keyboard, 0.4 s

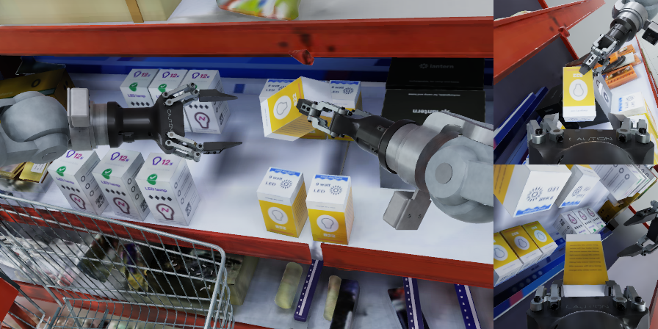R -1 498 640, -57 16 81, -69 -62 -36, 54. L -120 505 641, 95 27 16, 0 51 -86, 74. Camera 705, -14 68 72, 98 20 0

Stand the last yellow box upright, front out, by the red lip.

R> a14 r5 s3 j1 x4 L> d17 f4 w3 x1
